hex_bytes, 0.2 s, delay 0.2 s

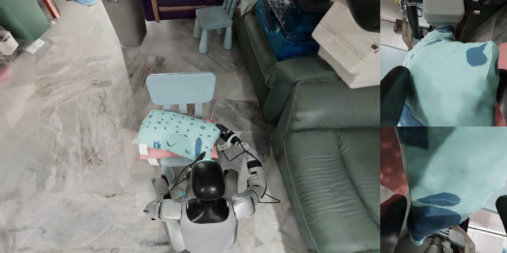R 131 972 589, -66 18 73, -20 -98 6, 78. L 48 976 425, 55 5 83, 15 97 -16, 65. Camera 1418, -2 85 53, 100 3 0

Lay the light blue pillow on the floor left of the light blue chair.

7FF7F280A80A8117FA0027FE7FC803800800800A05
